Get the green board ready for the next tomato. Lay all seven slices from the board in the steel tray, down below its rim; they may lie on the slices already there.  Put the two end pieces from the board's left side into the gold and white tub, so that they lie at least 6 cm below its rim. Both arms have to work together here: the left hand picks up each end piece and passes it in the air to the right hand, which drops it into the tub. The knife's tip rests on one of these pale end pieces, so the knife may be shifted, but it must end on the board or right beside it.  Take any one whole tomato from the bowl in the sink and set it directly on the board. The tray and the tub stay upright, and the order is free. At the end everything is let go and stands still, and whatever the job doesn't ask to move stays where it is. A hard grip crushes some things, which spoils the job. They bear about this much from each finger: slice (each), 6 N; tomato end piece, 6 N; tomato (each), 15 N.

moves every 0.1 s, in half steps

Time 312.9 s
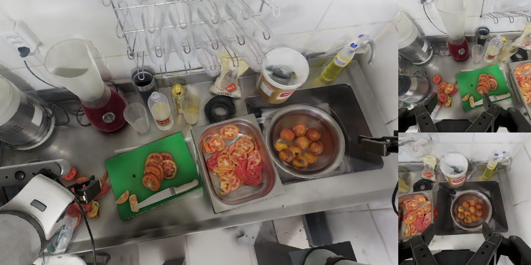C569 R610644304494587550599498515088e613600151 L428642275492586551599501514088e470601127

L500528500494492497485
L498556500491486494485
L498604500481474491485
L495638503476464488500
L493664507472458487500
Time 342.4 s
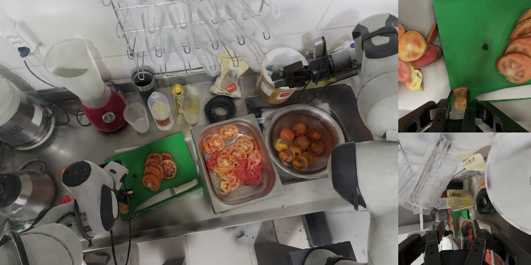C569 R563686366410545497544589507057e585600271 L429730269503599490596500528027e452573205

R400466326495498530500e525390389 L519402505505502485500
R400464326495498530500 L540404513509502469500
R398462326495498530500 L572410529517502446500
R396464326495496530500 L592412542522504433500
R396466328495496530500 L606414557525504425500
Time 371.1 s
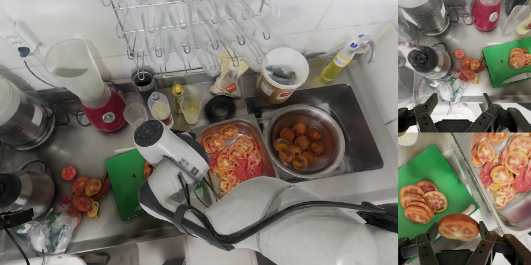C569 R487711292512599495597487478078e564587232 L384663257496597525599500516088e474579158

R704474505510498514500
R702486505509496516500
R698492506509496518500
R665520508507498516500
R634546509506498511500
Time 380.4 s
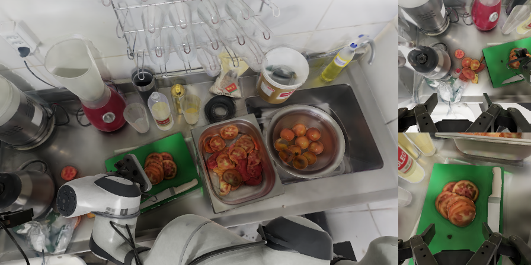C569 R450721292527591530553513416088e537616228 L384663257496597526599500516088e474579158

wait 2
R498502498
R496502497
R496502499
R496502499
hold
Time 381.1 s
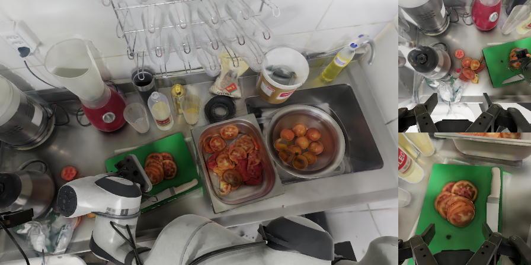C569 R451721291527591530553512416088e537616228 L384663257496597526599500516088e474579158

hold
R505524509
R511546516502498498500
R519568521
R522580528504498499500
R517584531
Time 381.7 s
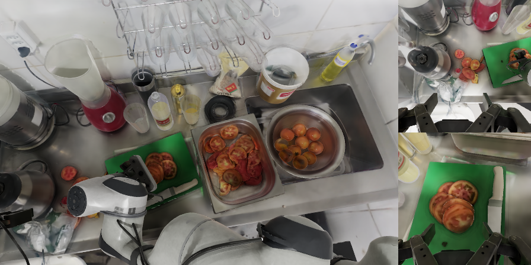C569 R454728293527591531554512417088e537616228 L384663257496597526599500516088e474579158

R515582533
R507558528
R500536522
R495518517
R492508513
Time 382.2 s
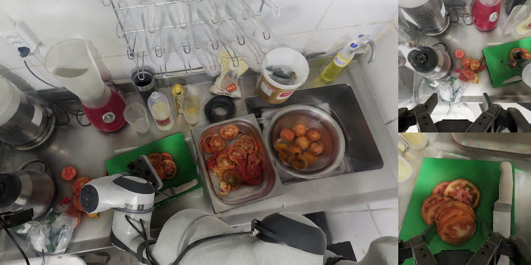C569 R456736295527591531554512417088e536619230 L384663257496597526599500516088e474579158

R492508513
R492508513
R492508513
R494508511
R494508511
R495506507
R495502505
hold
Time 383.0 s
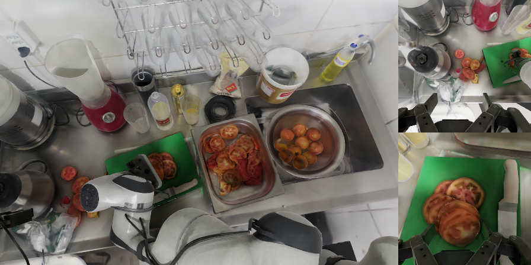C569 R455738297527591532554514417088e535621230 L384663257496597526599500516088e474579158

hold
R502496498
R505498497
R505498497
R505498497
R505498497
R505498497
R505498497
R505498497
R505498497
R505498497
R503498496
R503498496
R503498496500500500487
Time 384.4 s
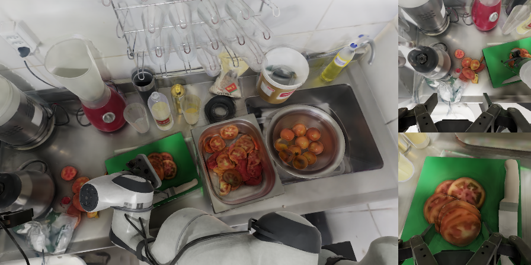C569 R455737297527591532554514417088e535621230 L384663257496597526599500516088e474579158

R503498496500500500487
R503498496500500500487
R503498496
R502498498
hold
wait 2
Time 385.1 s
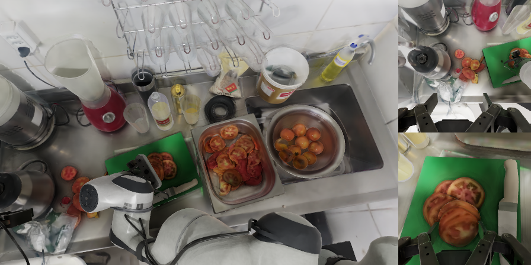C569 R455737296527591532554513417075e535621230 L384663257496597526599500516088e474579158

hold
hold
R500474500
R502450500
R515428505
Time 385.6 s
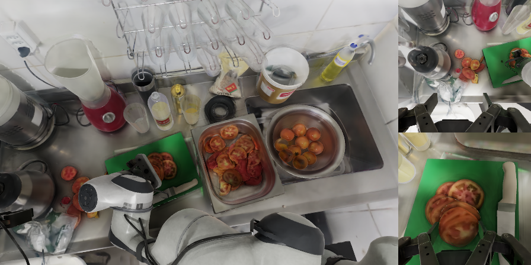C569 R455735297527591533554514417075e535620230 L384663257496597526599500516088e474579158

R529412507
R566404519
R598400529
R630404537
R647410540496494497500
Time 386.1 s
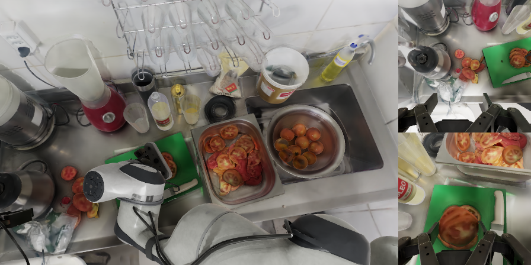C569 R466719301528590533551514415075e543606229 L384663257496597526599500516088e474579158

R656428539486492510500
R660446538474490520500
R663466542467490529500
R665478541462492534500
R660490540459494538500
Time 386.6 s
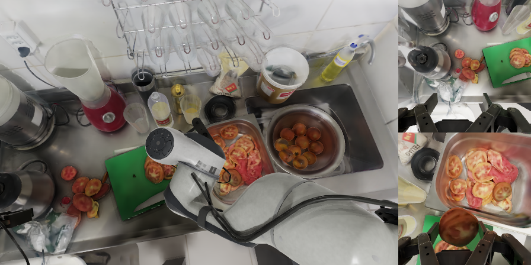C569 R500709312519597518552506415075e567585232 L384663257496597526599500516088e474579158

R652498538459494540500
R620524533468494533500
R592550530479494527500
R549580523491494519500
R516602515496494511500
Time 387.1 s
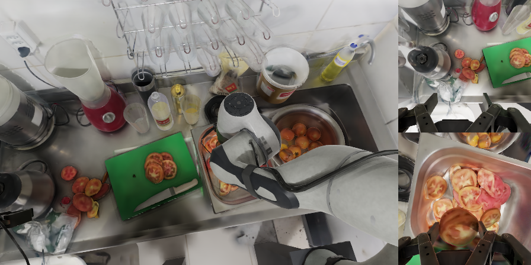C569 R526717316503600500553498415075e580580237 L384663257496597526599500516088e474579158

R492610513501496508500
R480612519501496504500
R477584525
R477552528
R474522530501498506500
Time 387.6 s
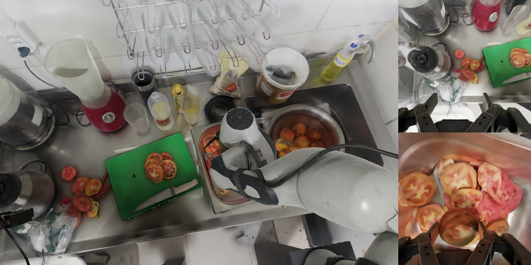C569 R528732315503600499553498415075e573585242 L384663257496597526599500516088e474579158

R470504531501498506500
R470498531501496508500
R477502528501498506500
R485508518
R492512509
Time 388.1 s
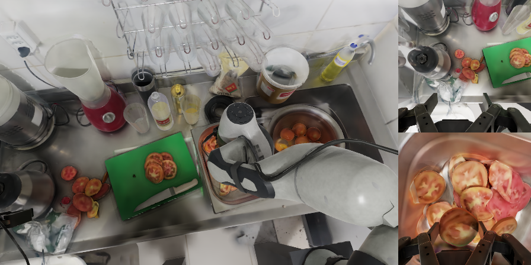C569 R525731318500600500554500416075e573586244 L384663257496597526599500516088e474579158

R496510501
R498506498
hold
R502494498
R502494498
R502494498
R502494498
R503494496
R503494496
R503494496
R503494496
R503494496
R503494496
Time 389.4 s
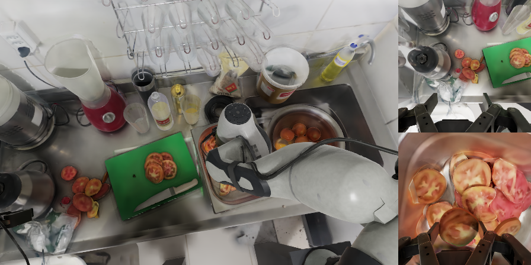C569 R524733319500600500554500416075e571587245 L384663257496597526599500516088e474579158

R503494496
R505496497
R505498495
R505500495
R503500496
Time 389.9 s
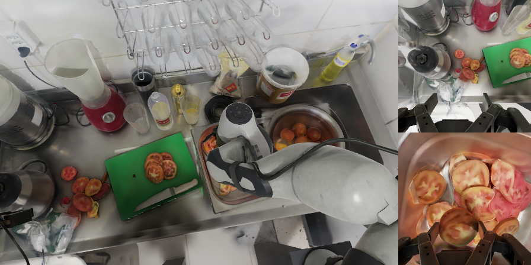C569 R524732319500600500554500416075e572587244 L384663257496597526599500516088e474579158

hold
hold
hold
hold
hold
R500502502500500498513
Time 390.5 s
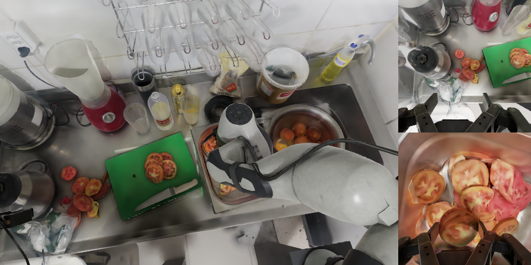C569 R524732318500600500554500416075e572587244 L384662257496597526599500516088e474579158

R500502502500500498513
R500502502500500498513
hold
hold
hold
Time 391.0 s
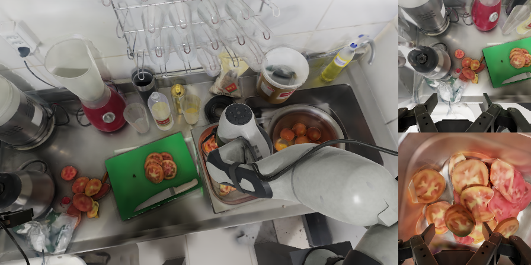C569 R524732318500600500554500416088e572586243 L384662257496597526599500516088e474579158

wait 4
R498472502502498498500
R494440501503494496500
R479392494505490493500
R466352486505488493500
R424358469510484490500
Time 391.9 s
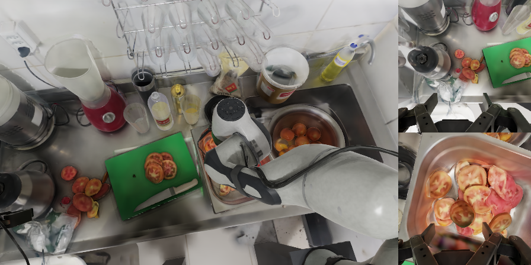C569 R521719319505600503558499418088e574583239 L384662257496597526599500516088e474579158

R390380453513478486500
R358432441515474482500
R338478439516474480500
R329514444516474478500
R323534453516474478500
